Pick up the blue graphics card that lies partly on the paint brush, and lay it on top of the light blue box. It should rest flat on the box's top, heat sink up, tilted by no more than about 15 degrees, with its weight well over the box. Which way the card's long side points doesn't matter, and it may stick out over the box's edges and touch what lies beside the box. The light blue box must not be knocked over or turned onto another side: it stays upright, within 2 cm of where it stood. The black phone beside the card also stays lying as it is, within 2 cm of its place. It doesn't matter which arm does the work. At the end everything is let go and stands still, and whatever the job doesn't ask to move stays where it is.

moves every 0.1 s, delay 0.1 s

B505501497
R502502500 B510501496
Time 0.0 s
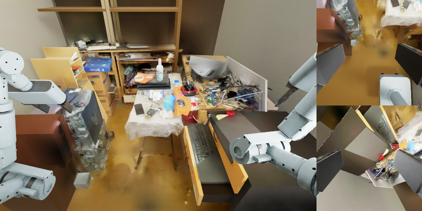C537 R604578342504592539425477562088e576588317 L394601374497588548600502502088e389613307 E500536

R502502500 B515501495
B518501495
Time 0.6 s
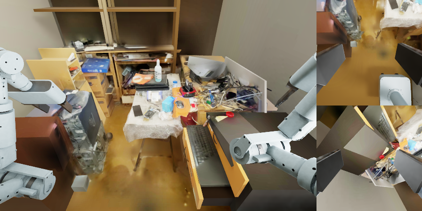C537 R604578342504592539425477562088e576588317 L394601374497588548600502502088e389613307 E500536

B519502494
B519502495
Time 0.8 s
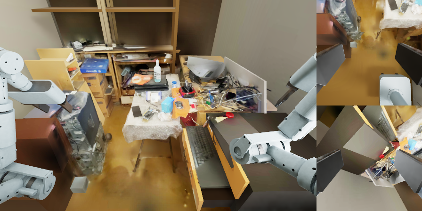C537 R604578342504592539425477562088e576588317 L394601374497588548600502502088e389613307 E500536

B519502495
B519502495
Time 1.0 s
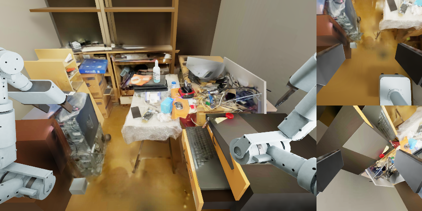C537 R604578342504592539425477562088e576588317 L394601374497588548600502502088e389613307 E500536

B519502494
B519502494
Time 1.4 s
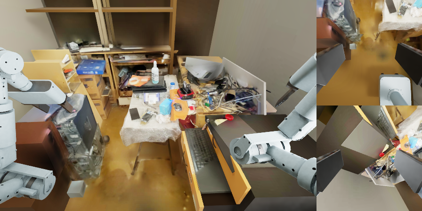C537 R604578342504592539425477562088e576588317 L394601374497588548600502502088e389613307 E500536

B520502495
B519502495
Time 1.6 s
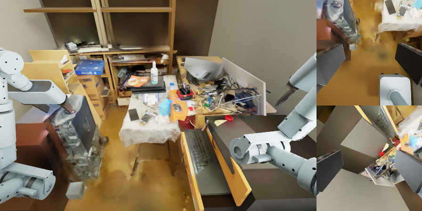C537 R604578342504592539425477562088e576588317 L394601374497588548600502502088e389613307 E500536

B519502495
B519502494
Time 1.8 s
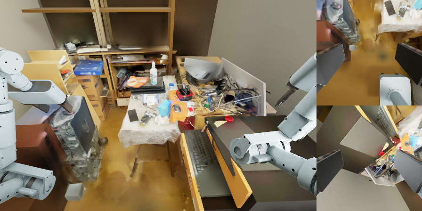C537 R604578342504592539425477562088e576588317 L394601374497588548600502502088e389613307 E500536

B519502494
B519502494
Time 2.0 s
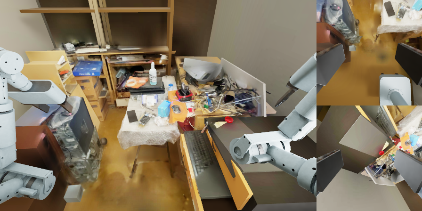C537 R604578342504592539425477562088e576588317 L394601374497588548600502502088e389613307 E500536

B519502494
B519502495
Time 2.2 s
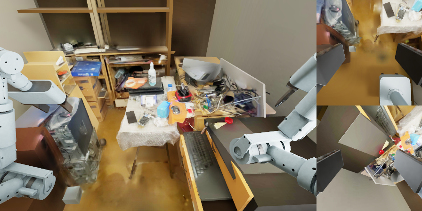C537 R604578342504592539425477562088e576588317 L394601374497588548600502502088e389613307 E500536

B519502495
B519502495
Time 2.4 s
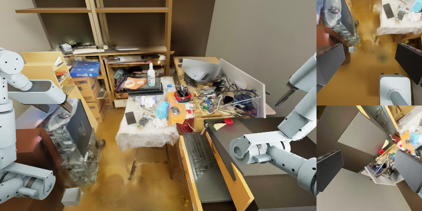C537 R604578342504592539425477562088e576588317 L394601374497588548600502502088e389613307 E500536

B519502494
B519502494
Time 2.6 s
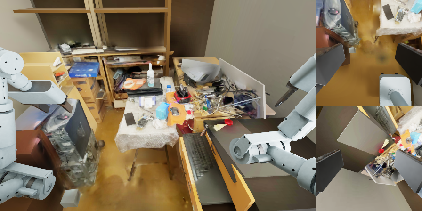C537 R604578342504592539425477562088e576588317 L394601374497588548600502502088e389613307 E500536

B519502494
B519502494
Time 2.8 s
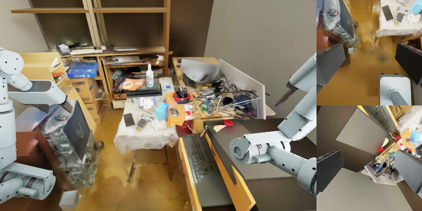C537 R604578342504592539425477562088e576588317 L394601374497588548600502502088e389613307 E500536

B519502495
B519502495
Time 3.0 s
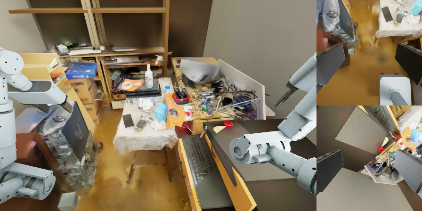C537 R604578342504592539425477562088e576588317 L394601374497588548600502502088e389613307 E500536

B519502495
B520502495
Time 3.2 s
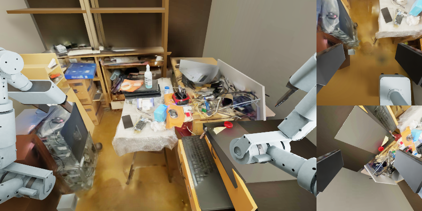C537 R604578342504592539425477562088e576588317 L394601374497588548600502502088e389613307 E500536

B520502494
B520502494
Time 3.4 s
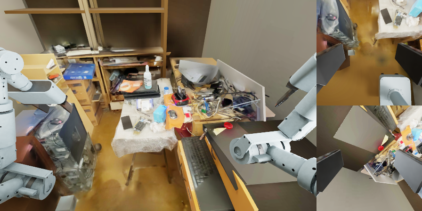C537 R604578342504592539425477562088e576588317 L394601374497588548600502502088e389613307 E500536

B519502495
B519502494
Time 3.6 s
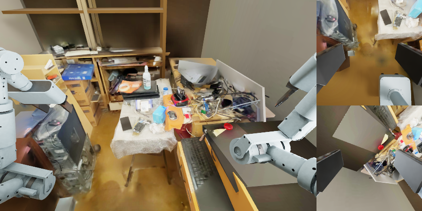C537 R604578342504592539425477562088e576588317 L394601374497588548600502502088e389613307 E500536

B519502494
B519502494
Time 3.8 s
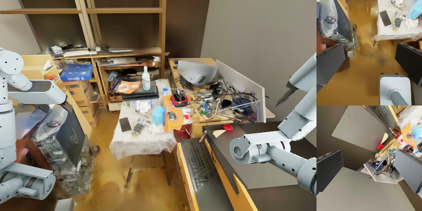C537 R604578342504592539425477562088e576588317 L394601374497588548600502502088e389613307 E500536

B519502495
B519502495
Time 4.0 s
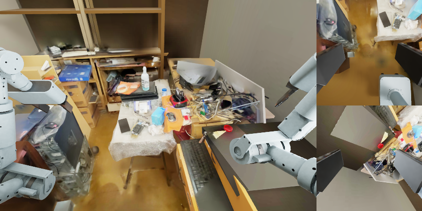C537 R604578342504592539425477562088e576588317 L394601374497588548600502502088e389613307 E500536

B519501495
B519501495
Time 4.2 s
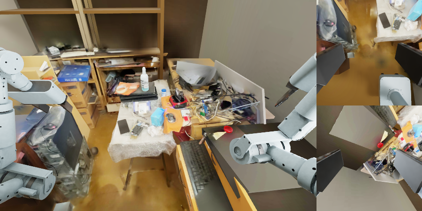C537 R604578342504592539425477562088e576588317 L394601374497588548600502502088e389613307 E500536

B519501494
B519501494
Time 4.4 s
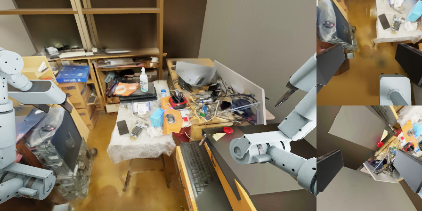C537 R604578342504592539425477562088e576588317 L394601374497588548600502502088e389613307 E500536

B519501494
B519501494
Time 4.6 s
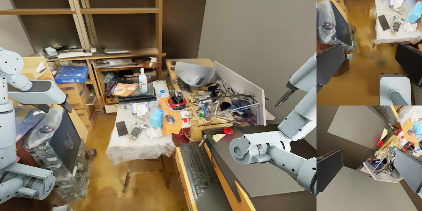C537 R604578342504592539425477562088e576588317 L394601374497588548600502502088e389613307 E500536

B520501494
B520501495
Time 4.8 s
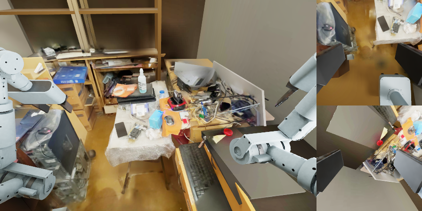C537 R604578342504592539425477562088e576588317 L394601374497588548600502502088e389613307 E500536

B520501495
B519501495
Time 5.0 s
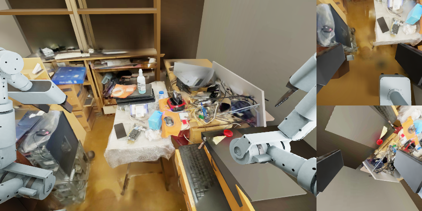C537 R604578342504592539425477562088e576588317 L394601374497588548600502502088e389613307 E500536

B519501495
B519500494
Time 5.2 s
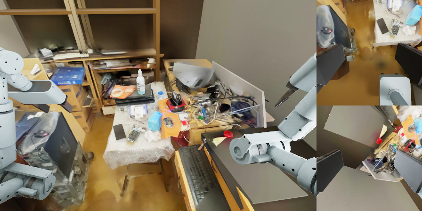C537 R604578342504592539425477562088e576588317 L394601374497588548600502502088e389613307 E500536

B519500494
B520500494
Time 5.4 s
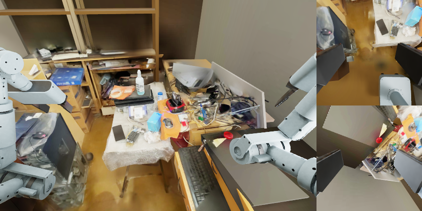C537 R604578342504592539425477562088e576588317 L394601374497588548600502502088e389613307 E500536

B520501494
B519501494
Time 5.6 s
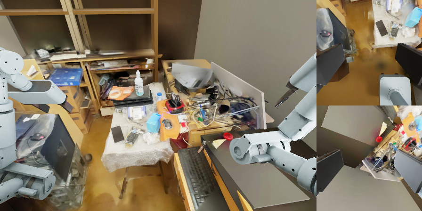C537 R604578342504592539425477562088e576588317 L394601374497588548600502502088e389613307 E500536

B519501495
B519501495
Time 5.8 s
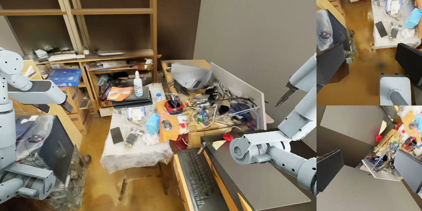C537 R604578342504592539425477562088e576588317 L394601374497588548600502502088e389613307 E500536

B519501495
B520501495
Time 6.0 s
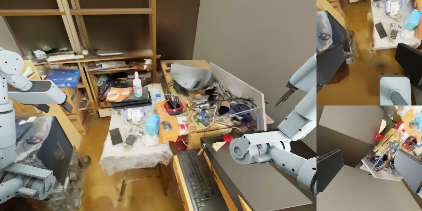C537 R604578342504592539425477562088e576588317 L394601374497588548600502502088e389613307 E500536

B520501494
B520500494
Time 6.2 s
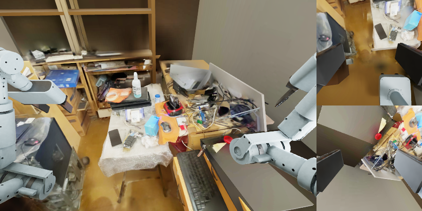C537 R604578342504592539425477562088e576588317 L394601374497588548600502502088e389613307 E500536

B519500494
B519500494
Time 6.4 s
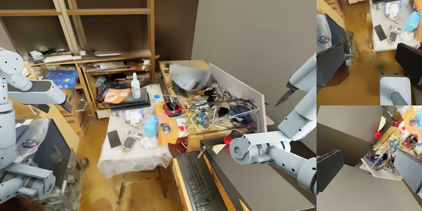C537 R604578342504592539425477562088e576588317 L394601374497588548600502502088e389613307 E500536

B519501495
B519501494
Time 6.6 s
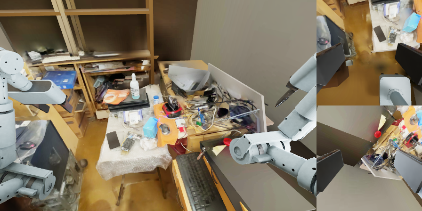C537 R604578342504592539425477562088e576588317 L394601374497588548600502502088e389613307 E500536

B519501495
B520501495
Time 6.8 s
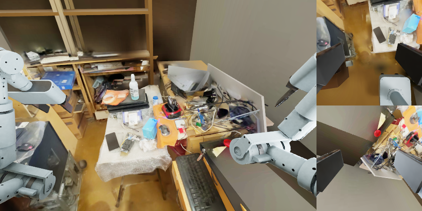C537 R604578342504592539425477562088e576588317 L394601374497588548600502502088e389613307 E500536

B520501494
B520501494
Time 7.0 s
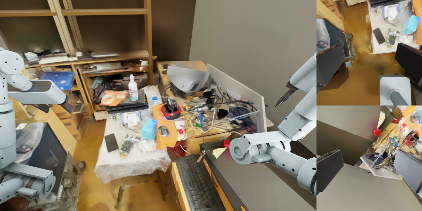C537 R604578342504592539425477562088e576588317 L394601374497588548600502502088e389613307 E500536

B519501494
B519500494
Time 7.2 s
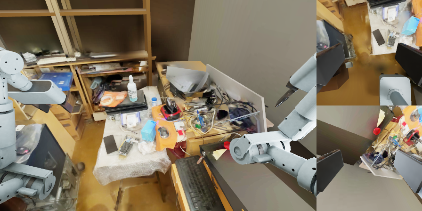C537 R604578342504592539425477562088e576588317 L394601374497588548600502502088e389613307 E500536

B519500495
B519500495
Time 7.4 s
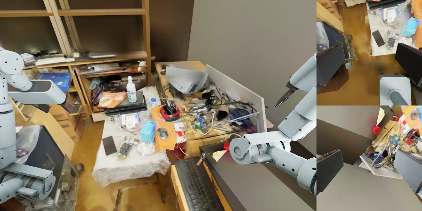C537 R604578342504592539425477562088e576588317 L394601374497588548600502502088e389613307 E500536

B519501495
B519501494
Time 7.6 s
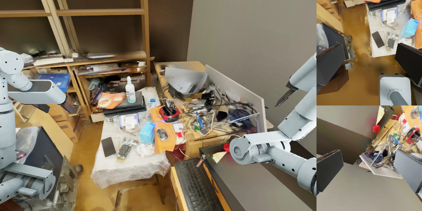C537 R604578342504592539425477562088e576588317 L394601374497588548600502502088e389613307 E500536

B519501494
B520501494
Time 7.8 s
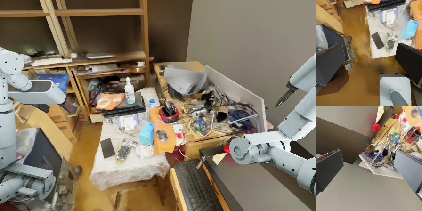C537 R604578342504592539425477562088e576588317 L394601374497588548600502502088e389613307 E500536

B520501494
B520501495
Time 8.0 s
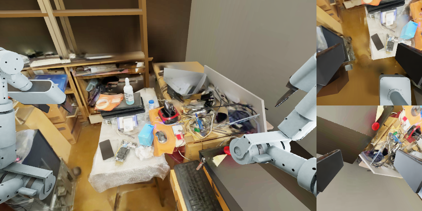C537 R604578342504592539425477562088e576588317 L394601374497588548600502502088e389613307 E500536

B520501495
B519501495
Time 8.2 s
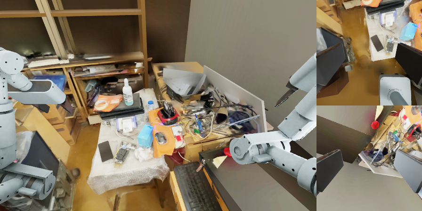C537 R604578342504592539425477562088e576588317 L394601374497588548600502502088e389613307 E500536

B519501495
B519500494
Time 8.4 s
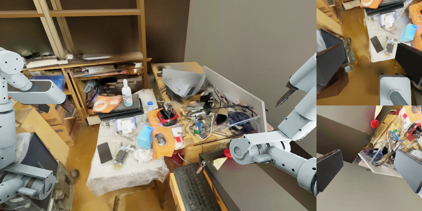C537 R604578342504592539425477562088e576588317 L394601374497588548600502502088e389613307 E500536

B519500494
B519500494
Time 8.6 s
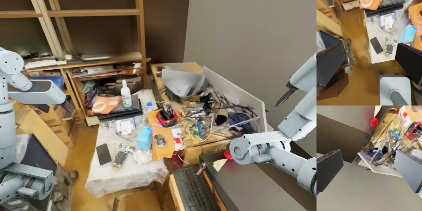C537 R604578342504592539425477562088e576588317 L394601374497588548600502502088e389613307 E500536

B519501494
B520501495
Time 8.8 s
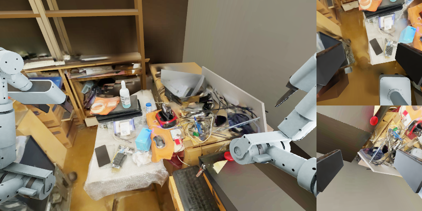C537 R604578342504592539425477562088e576588317 L394601374497588548600502502088e389613307 E500536

B520501495
B520501495
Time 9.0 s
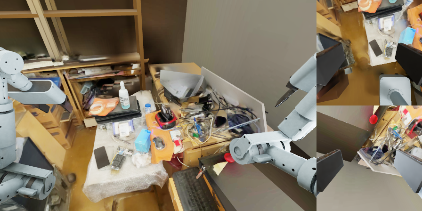C537 R604578342504592539425477562088e576588317 L394601374497588548600502502088e389613307 E500536

B519501494
B519501494
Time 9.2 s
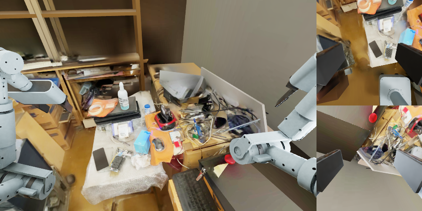C537 R604578342504592539425477562088e576588317 L394601374497588548600502502088e389613307 E500536

B519501494
B519501494
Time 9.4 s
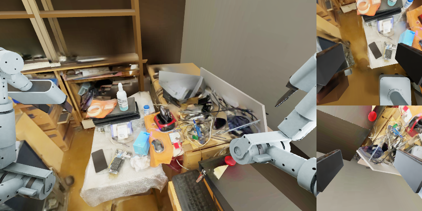C537 R604578342504592539425477562088e576588317 L394601374497588548600502502088e389613307 E500536

B520501495
B520501495
